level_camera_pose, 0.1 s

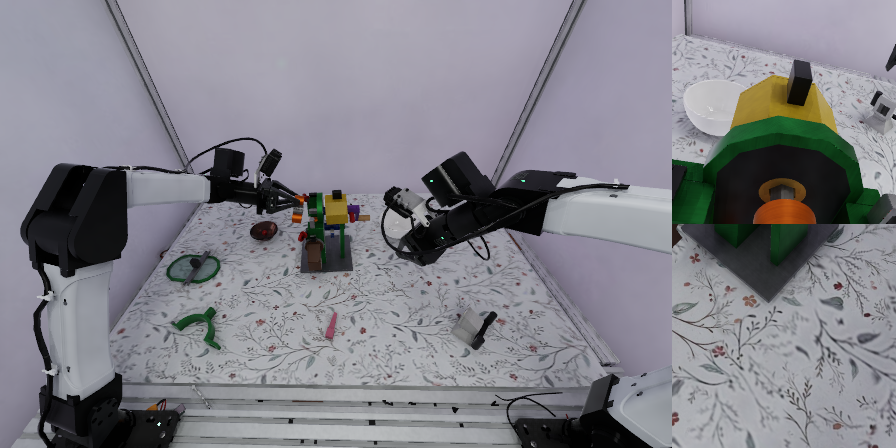R 145 401 369, -38 83 42, 71 -2 70, 48. L -113 389 529, 98 19 -1, 4 -24 -97, 26. Camera 598, -1 67 74, 100 2 0
R536600342462583542571498570048 L472597382598519499504476403026

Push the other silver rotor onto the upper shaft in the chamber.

R536600342462583541571498570049 L473598383598520500505477403000
